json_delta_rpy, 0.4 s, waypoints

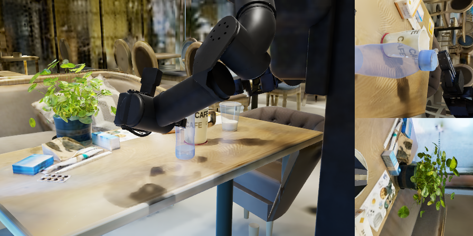R 298 23 187, 69 68 -25, 70 -72 0, 7. L 213 289 135, 24 -90 -35, -97 -26 0, 99. Camera -578 1040 402, 70 -68 -23, -70 -71 0

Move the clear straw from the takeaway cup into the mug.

{"right": {"position": {"x": -3.3, "y": 1.2, "z": -10.5}, "rotation": {"roll": 0.2, "pitch": -0.2, "yaw": 0.4}, "grip": 0.03}, "left": {"grip": 0.92}}
